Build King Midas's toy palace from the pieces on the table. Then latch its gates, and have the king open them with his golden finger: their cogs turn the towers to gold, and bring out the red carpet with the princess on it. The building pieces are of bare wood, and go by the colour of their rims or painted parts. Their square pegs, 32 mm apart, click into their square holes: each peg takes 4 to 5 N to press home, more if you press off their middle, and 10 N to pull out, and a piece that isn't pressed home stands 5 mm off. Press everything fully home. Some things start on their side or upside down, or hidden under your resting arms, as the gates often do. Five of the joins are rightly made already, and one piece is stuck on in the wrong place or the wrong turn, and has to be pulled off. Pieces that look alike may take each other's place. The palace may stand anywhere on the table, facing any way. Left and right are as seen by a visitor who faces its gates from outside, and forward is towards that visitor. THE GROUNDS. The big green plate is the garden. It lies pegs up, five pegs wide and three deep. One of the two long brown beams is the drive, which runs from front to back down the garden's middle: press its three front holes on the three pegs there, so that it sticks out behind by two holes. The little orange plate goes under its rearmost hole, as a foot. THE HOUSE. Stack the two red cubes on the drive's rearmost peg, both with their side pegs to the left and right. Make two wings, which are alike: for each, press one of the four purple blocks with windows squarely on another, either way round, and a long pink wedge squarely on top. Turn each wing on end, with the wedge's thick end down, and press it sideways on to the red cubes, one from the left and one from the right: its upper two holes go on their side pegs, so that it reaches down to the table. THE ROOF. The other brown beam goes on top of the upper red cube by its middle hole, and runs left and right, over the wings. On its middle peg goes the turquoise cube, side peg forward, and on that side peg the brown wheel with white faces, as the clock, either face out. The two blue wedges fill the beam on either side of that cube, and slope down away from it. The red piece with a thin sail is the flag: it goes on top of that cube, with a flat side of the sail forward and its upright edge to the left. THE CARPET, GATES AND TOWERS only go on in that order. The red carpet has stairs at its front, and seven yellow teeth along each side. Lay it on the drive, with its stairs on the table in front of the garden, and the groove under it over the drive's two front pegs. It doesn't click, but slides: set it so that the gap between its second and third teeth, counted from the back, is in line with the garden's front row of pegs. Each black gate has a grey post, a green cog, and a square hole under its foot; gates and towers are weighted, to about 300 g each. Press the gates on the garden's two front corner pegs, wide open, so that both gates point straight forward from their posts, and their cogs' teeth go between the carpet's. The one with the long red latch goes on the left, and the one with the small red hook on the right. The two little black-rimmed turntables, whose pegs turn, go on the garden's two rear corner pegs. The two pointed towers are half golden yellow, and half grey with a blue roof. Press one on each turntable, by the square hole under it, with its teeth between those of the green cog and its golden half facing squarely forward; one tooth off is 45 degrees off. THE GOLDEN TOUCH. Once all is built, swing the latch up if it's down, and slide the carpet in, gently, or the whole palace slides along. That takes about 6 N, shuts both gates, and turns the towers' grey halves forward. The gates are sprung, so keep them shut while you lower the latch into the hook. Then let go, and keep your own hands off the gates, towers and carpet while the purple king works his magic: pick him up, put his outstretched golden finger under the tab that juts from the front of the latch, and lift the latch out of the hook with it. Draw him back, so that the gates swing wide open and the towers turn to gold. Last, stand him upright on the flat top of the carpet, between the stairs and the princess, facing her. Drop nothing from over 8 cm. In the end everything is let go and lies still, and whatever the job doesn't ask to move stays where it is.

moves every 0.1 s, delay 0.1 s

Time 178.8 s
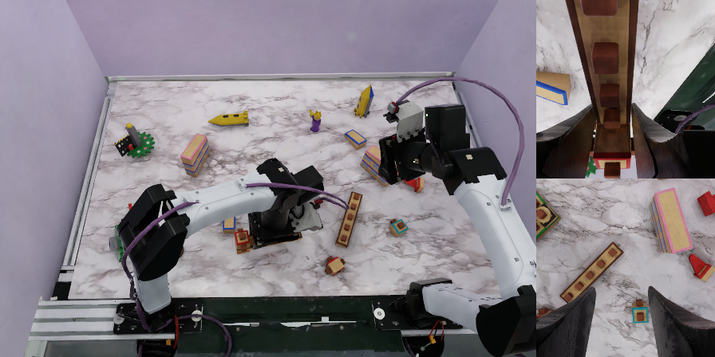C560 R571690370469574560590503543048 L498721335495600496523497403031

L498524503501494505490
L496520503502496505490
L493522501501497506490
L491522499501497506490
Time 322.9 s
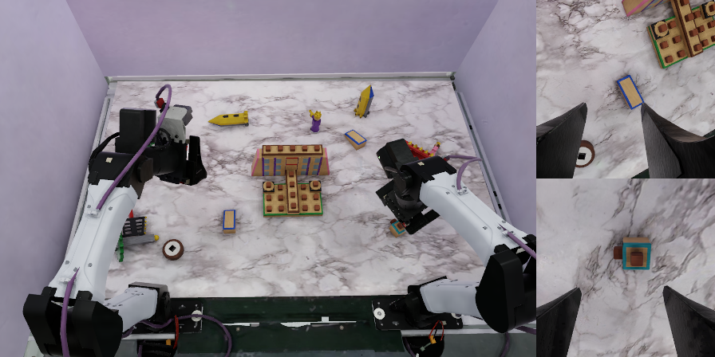C560 R585720353537590522550501413076 L463689366543570557590474464049

R513508499502501492500
R513506499501501492500
R513503500501501492500
R513502500501501492500
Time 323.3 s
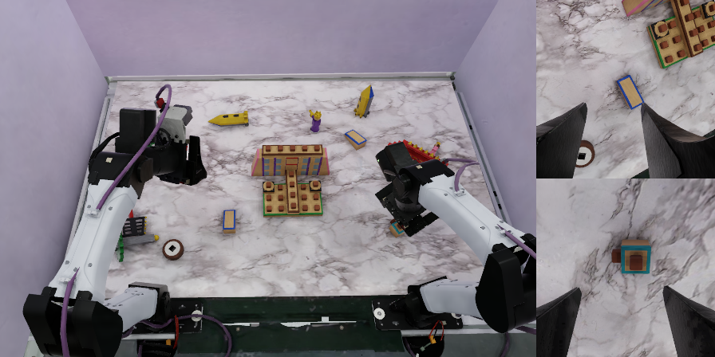C560 R585722352537590522550501413076 L463689366543570557590474464049

R513502499501501492500
R513502499501501492500
R513502498501501492500
R514502498500501492500
R514502498500501492500
R514502498500501492500
R514502498500501492500
R514502498500501492500
R512502498500501493500
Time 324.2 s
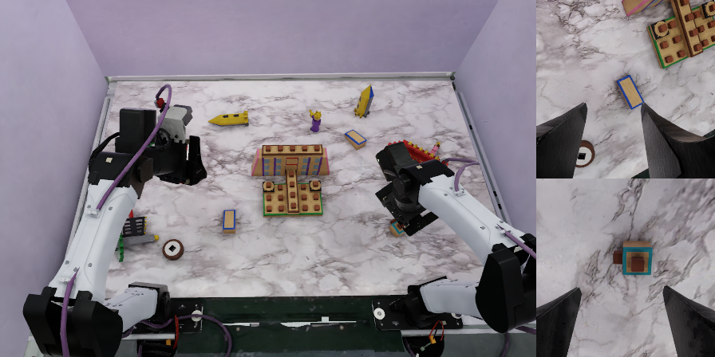C560 R585722353538590523549501413076 L463689366543570557590474464049

R509501499500500494500
R506500500500500496500
R504500500
R503500500
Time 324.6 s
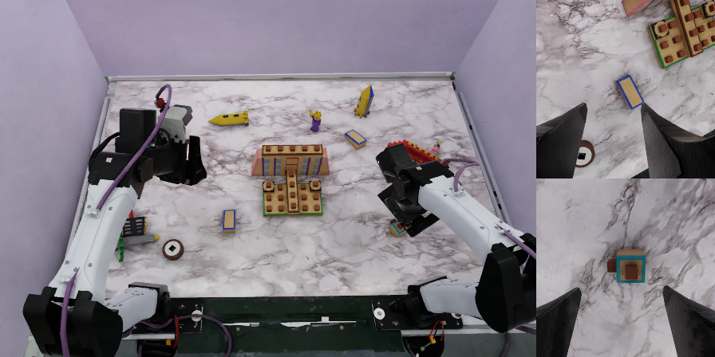C560 R587722352541588523549499413076 L463689366543570557590474464049

R503500500
R502501499
R502501499
R502501499
R502501499
R502500500
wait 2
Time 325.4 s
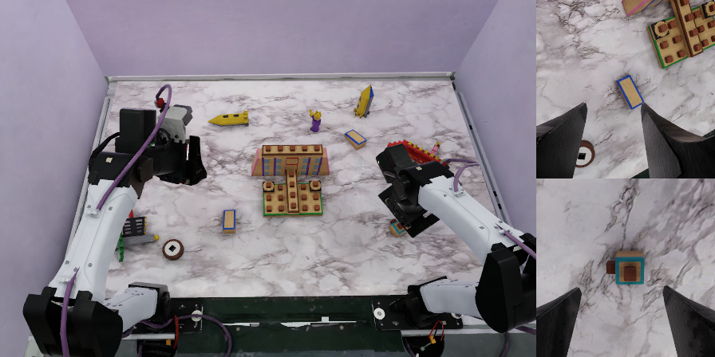C560 R588722352542588523549499413076 L463689366543570557590474464049

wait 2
R501505500
R502511500
R502515500500500500500
R503517500
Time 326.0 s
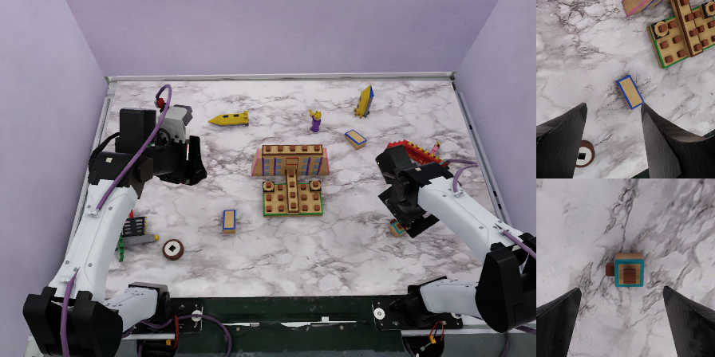C560 R588724352543587523549499413076 L463689366543570557590474464049

R502516502
R500516503
R499515504
R499514504
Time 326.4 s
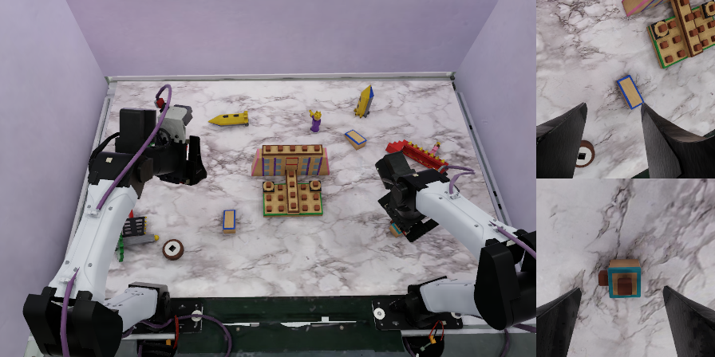C560 R589729351543587522548498412076 L463689366543570557590474464049

R499512504
R499511503
R499510502
R499510502
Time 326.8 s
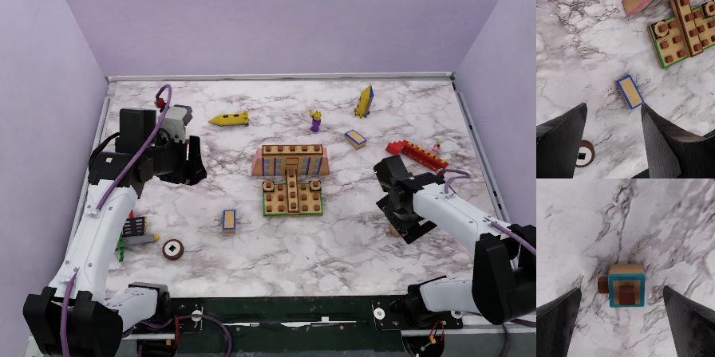C560 R589732352543587522548499412076 L463689366543570557590474464049

R500508502
R500505502
R500503501
hold
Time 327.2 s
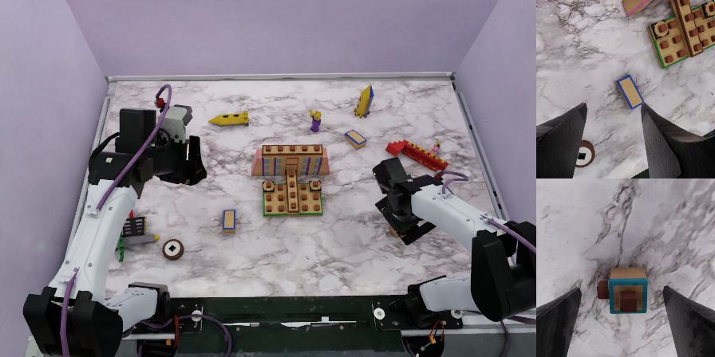C560 R589734352543587523548499412076 L463689366543570557590474464049

hold
hold
hold
R500501500500500500460
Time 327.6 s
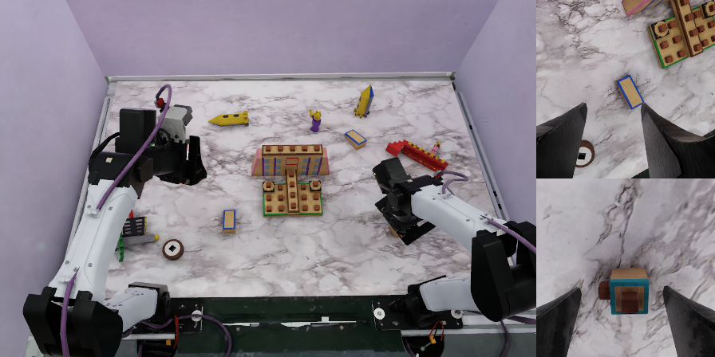C560 R589735352543587523548500412076 L463689366543570557590474464049

R500501500500500500460
R499500500500500500460
R500501500500500500460
R500500500500500500460
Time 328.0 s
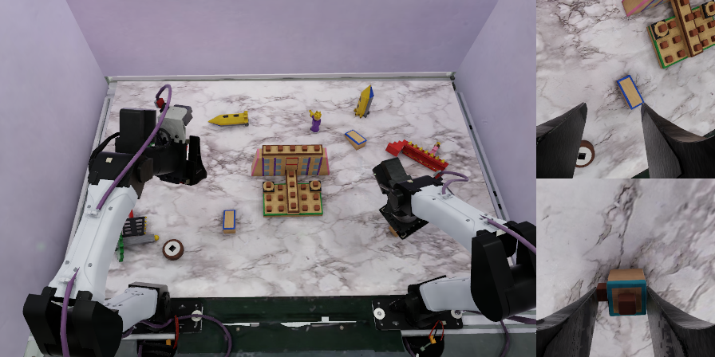C560 R589735352543587523548499412042 L463689366543570557590474464049

R500500500500500500460
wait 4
R499492500
R499484501
R496464505499497500490
R492446509498495501490
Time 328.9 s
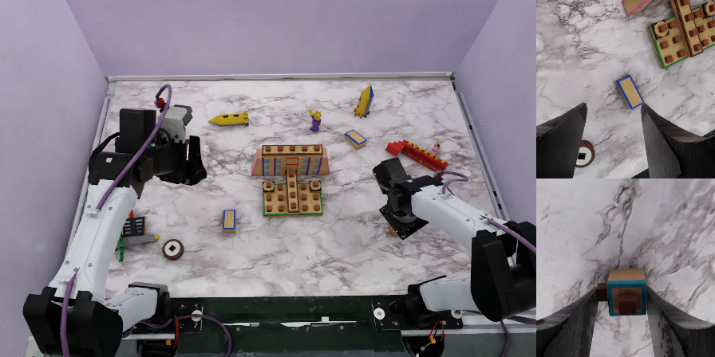C560 R589734352543587523548499412042 L463689366543570557590474464049

R484432514496488503490
R479431511492482503490
R476440504487477504490
R473450499484474504490
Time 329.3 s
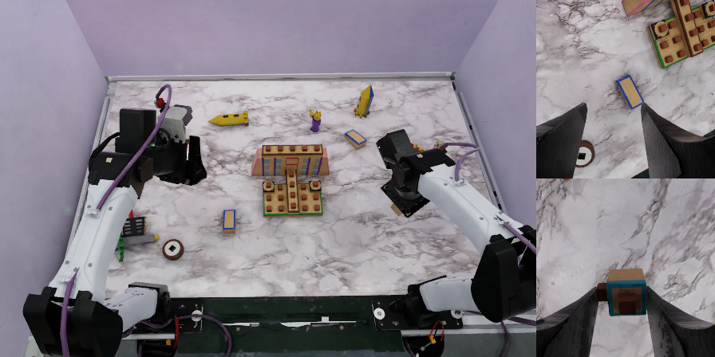C560 R586715361540587528556501417042 L463689366543570557590474464049

R472460496482472504490
R471464495483471505490
R471468496484470505490
R470471497486470506490
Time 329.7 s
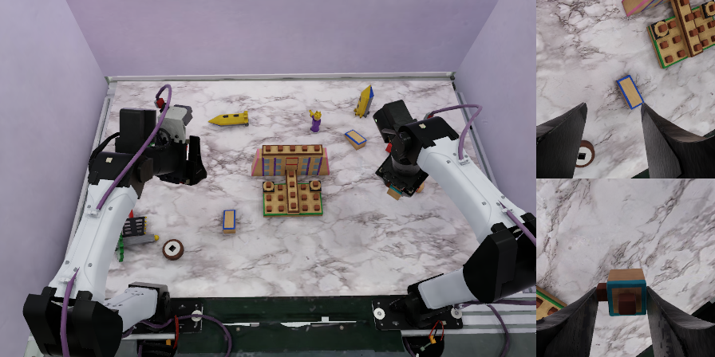C560 R579702364532591527574494433042 L463689366543570557590474464049

R470476498487470506490
R470479499488470506490
R469483500489470507490
R469485501490470507490
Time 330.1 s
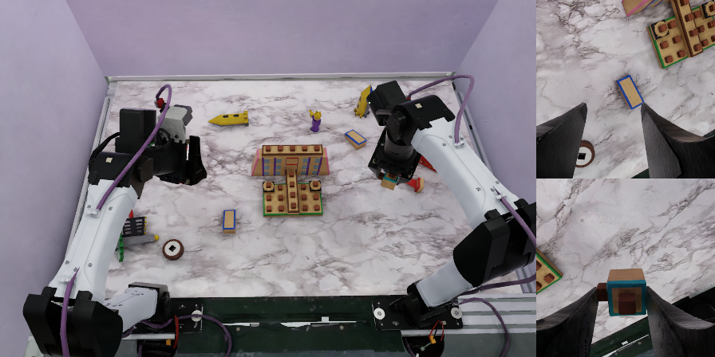C560 R573695367523594525589490455042 L463689366543570557590474464049

R468489502491470507490
R467491504492469508490
R466493505493469508490
R466494506494469509490
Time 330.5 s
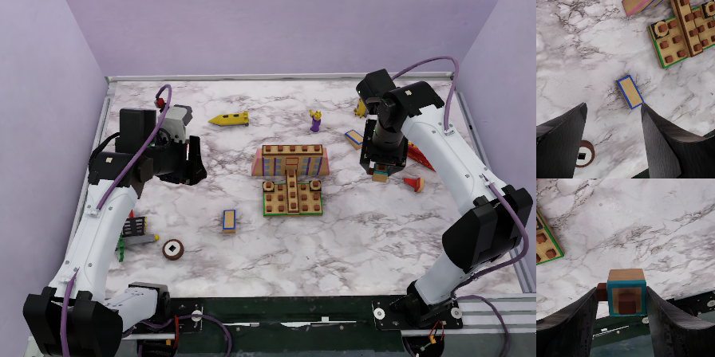C560 R566694370514596522597490480042 L463689366543570557590474464049

R466494507495469509490
R466493507496469509490
R465492508496469509490
R465492507497469509490
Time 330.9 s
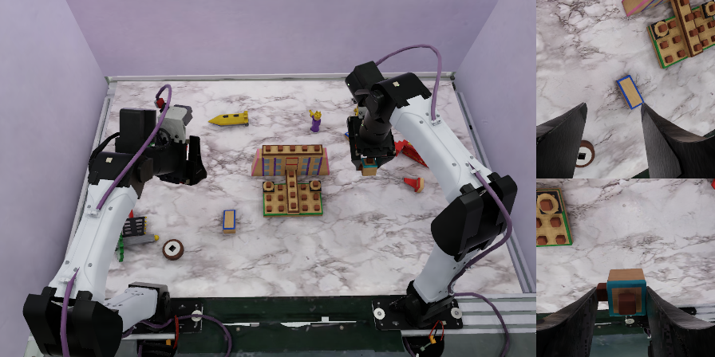C560 R559694374505598520600494507042 L463689366543570557590474464049

R465493507497469510490
R465494506497469510490
R465493507498469510490
R464493506499469510490
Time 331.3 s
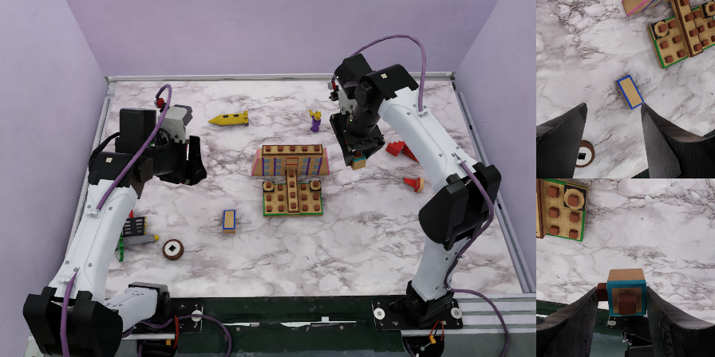C560 R553694378495598517595499532042 L463689366543570557590474464049

R464493506499468510490
R464492505500468511490
R464493505500468511490
R464494504500469511490
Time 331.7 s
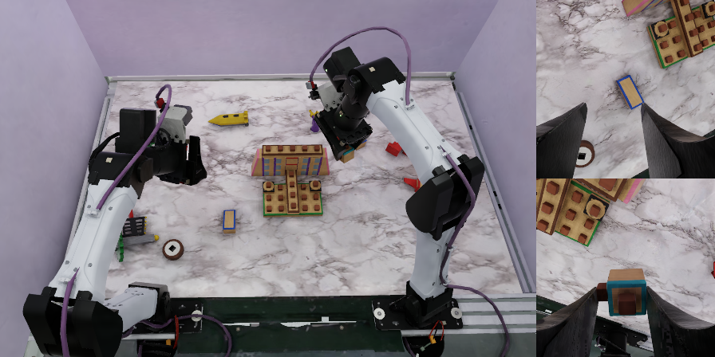C560 R546694383487598515583502556042 L463689366543570557590474464049

R463494504501469512490
R462495504501469512490
R463496504501468512490
R462496504502468512490
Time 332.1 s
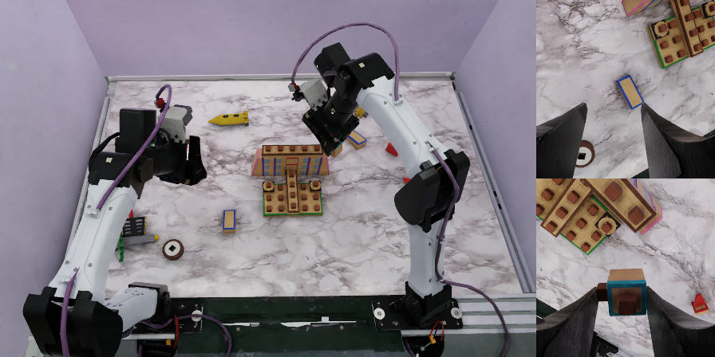C560 R539695387478597512565505576042 L463689366543570557590474464049

R462498503502468513490
R462499501502469513490
R462499502503469514490
R462498502504470514490
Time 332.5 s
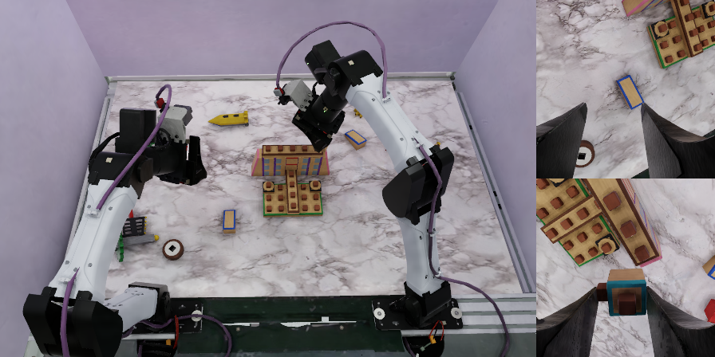C560 R533697391470595508543506590042 L463689366543570557590474464049

R467496498502476512490
R468495498502478512490
R469494497502480512490
R471494495501481512490
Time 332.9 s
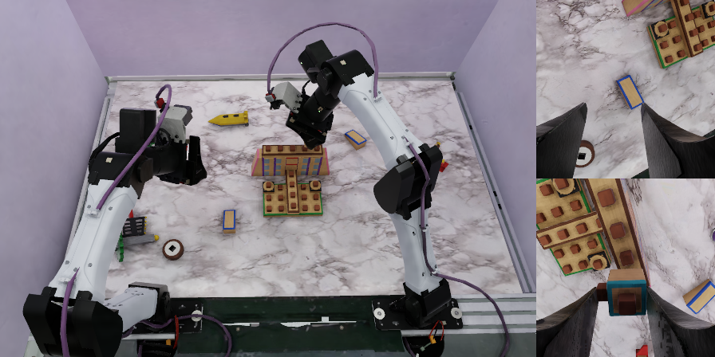C560 R527699394463593505523504597042 L463689366543570557590474464049

R473494493501483511490
R474494493501485511490
R474493492500486511490
R473494493501486511490
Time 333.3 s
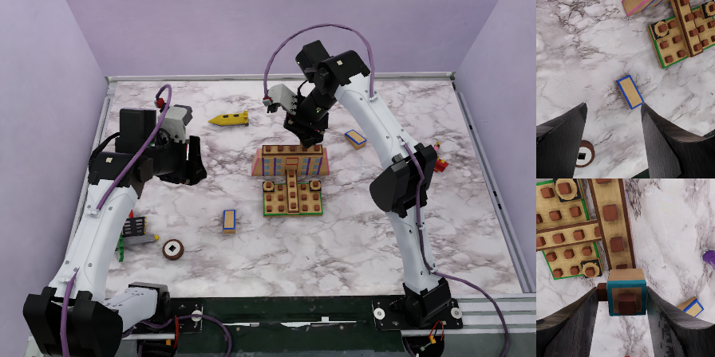C560 R525700396460592503511502599042 L463689366543570557590474464049

R472495495501486511490
R475494493500489510490
R477492493499491510490
R479491491499493509490
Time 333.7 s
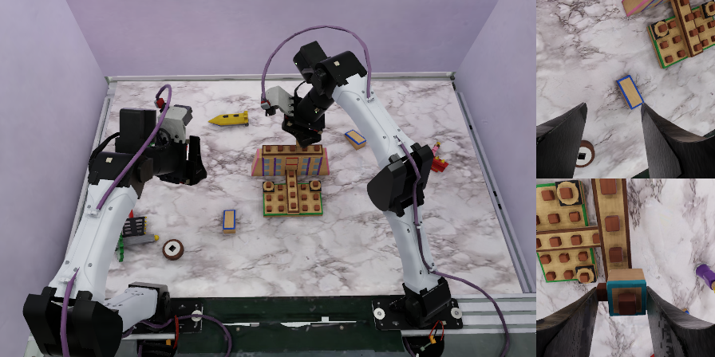C560 R523702396458591501503500600042 L463689366543570557590474464049

R481489491499495509490
R482490489498495508490
R482490489498496508490
R482490489498496508490
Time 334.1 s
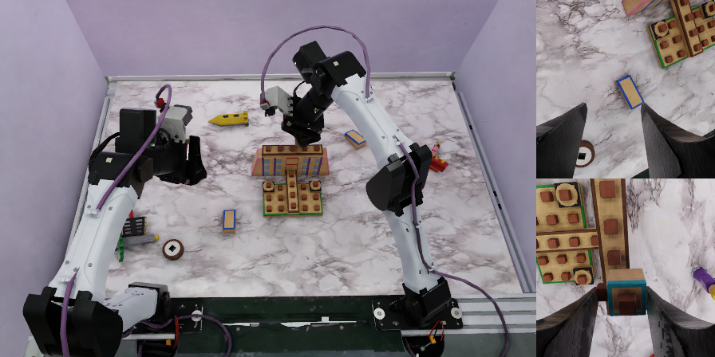C560 R522702397457590501502500600042 L463689366543570557590474464049

R482490489498496508490
R482490489498496508490
R482490489498496508490
R482490489498496508490
R482490489498496508490
R484490490498496508490
R488491493498497506490
R493492497499499505490
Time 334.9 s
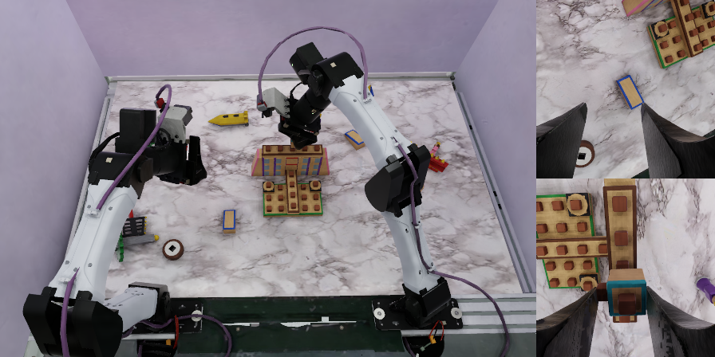C560 R519701395454589498499502600042 L463689366543570557590474464049

R497493499500499503490
R498497498
R499497499
R499497499
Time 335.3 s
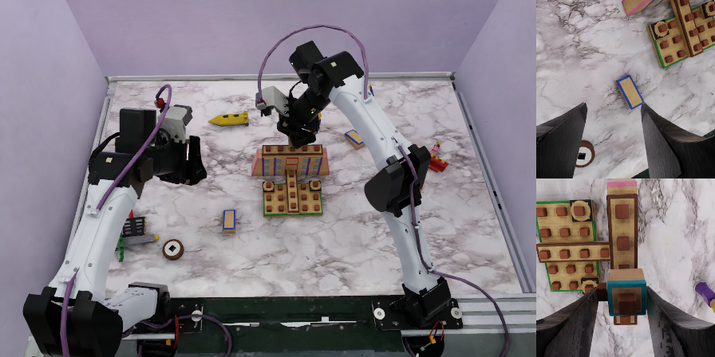C560 R518700395452588498498501600042 L463689366543570557590474464049

R499499498
R500502498
R500503497
R500503497
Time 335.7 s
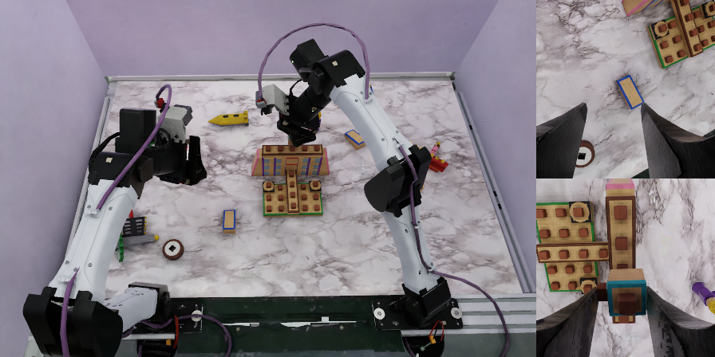C560 R518698395451587499498500600042 L463689366543570557590474464049

R500503497
R500503497
R499506497498500500490
R498509497499500499490
R498508498
R497500501504501501490
R497494504508501503490
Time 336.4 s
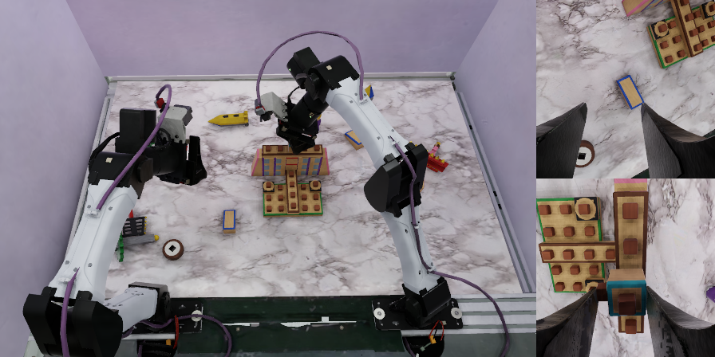C560 R518704393453588494497505600042 L463689366543570557590474464049

R499494502507501503490
R499493503506501502490
R498493504504501501490
R498493504504501501490
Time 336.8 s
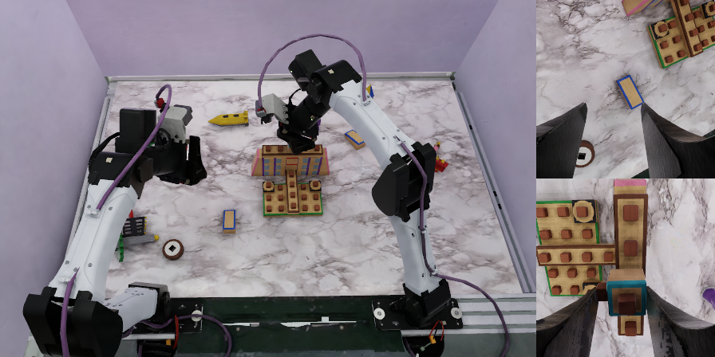C560 R518704393452587497497502600042 L463689366543570557590474464049

R499494504503501501490
R499494504503501501490
R500493503503501501490
R500493503503501500490
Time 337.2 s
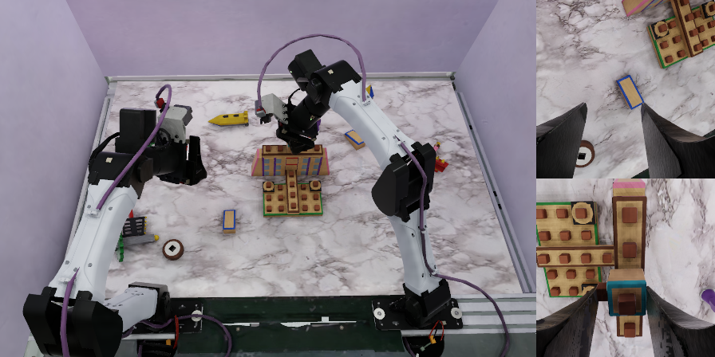C560 R517704393451587498497501600042 L463689366543570557590474464049

R500493503503501500490
R500493503503501500490
R500493503503501500490
R500493503503501501490
R500493503503501500490
R500494503503501500490
R500494503
R501494503
R501494503
R501494503
R501494504
R501494503
R501494503
R501494503
R501494503
R501494503
R501494503
R501494503
R501494502
R500493501501501500490
R500492500500500500490
R500493501
R501497502501501500490
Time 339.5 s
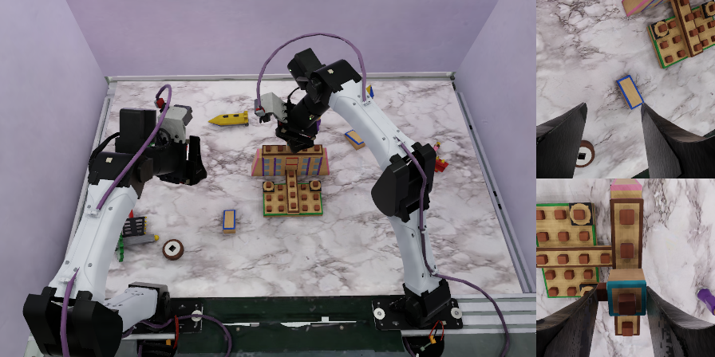C560 R517702394451587500497499600042 L463689366543570557590474464049

R502505500
R503508499498501498490
R502505500
R502504501
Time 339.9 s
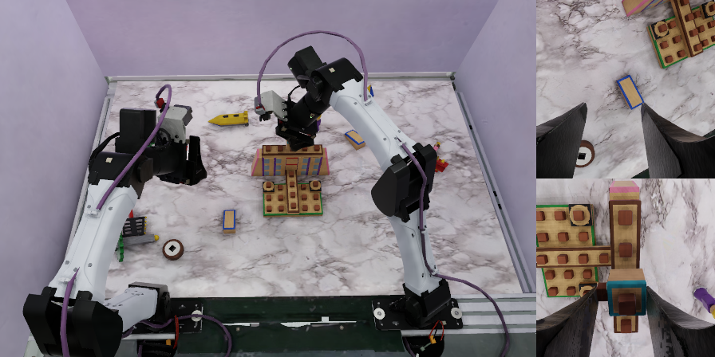C560 R517702394451587500497498600042 L463689366543570557590474464049

R502504500
R502504500
R502504501
R502504501
R502503501
R502503501
R502503501
R502503501
R502503501
R502503501
R501503500
R501503500
R501503500
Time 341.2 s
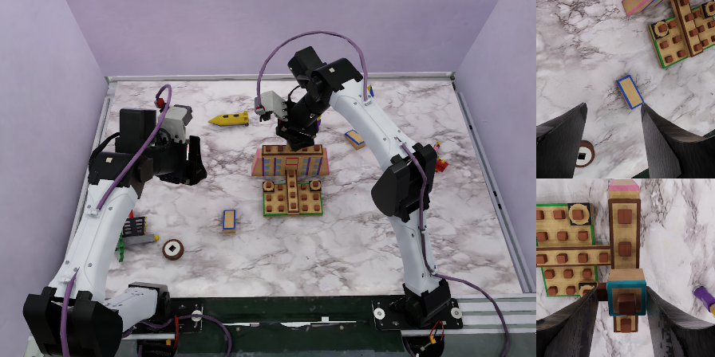C560 R517702394451587500497498600042 L463689366543570557590474464049

R501503500
R501503500
R500503500
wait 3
R500503501
R500505501499500499490
R500506501
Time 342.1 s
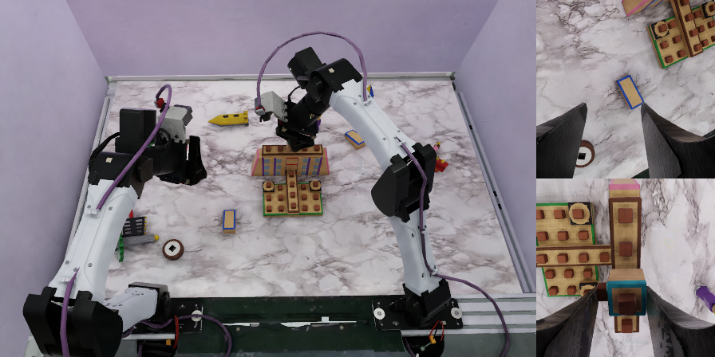C560 R517703394452587500497499600042 L463689366543570557590474464049

R500506501
R499508501498500499490
R499510501
R499512501497500499490
R499512501497500499490
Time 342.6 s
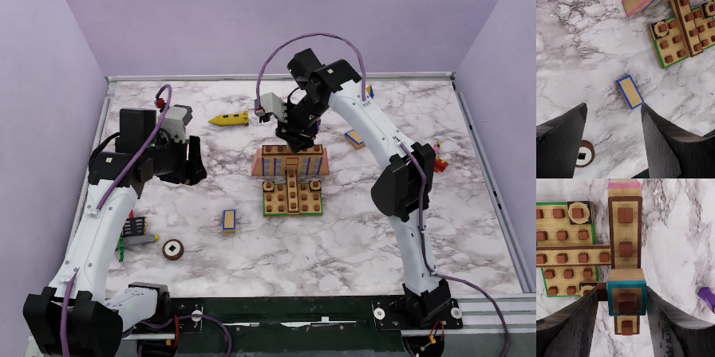C560 R517704394452588499498500600042 L463689366543570557590474464049

R499512501497500499490
R499512502
R503518498497500497490
R508523495496501495490
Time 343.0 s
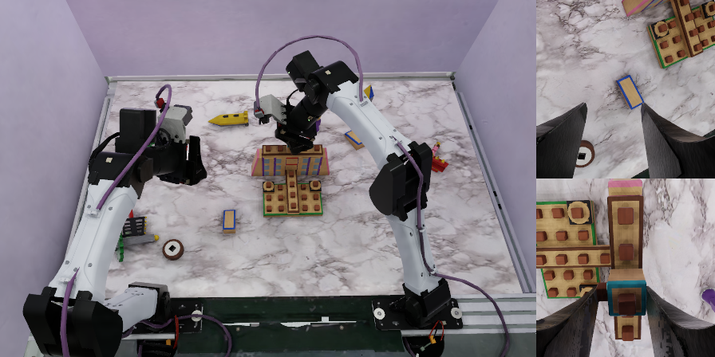C560 R517706394453588498498501600042 L463689366543570557590474464049

R511532492493501492490
R515536489491501490490
R518543487488501487490
R521551484486501485490
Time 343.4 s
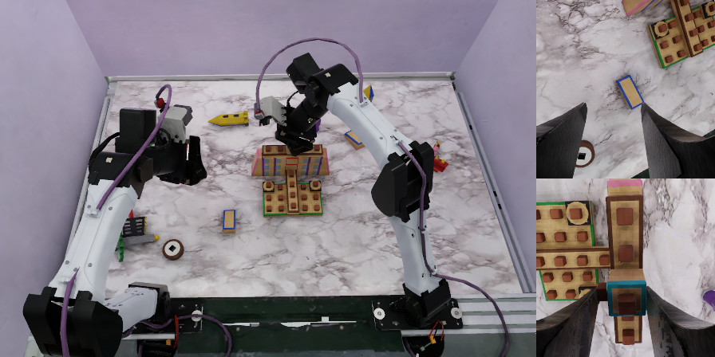C560 R517707394452588498498501600042 L463689366543570557590474464049

R520550485486501485490
R519549485486501485490
R520549485486501485490
R519549485486500485490
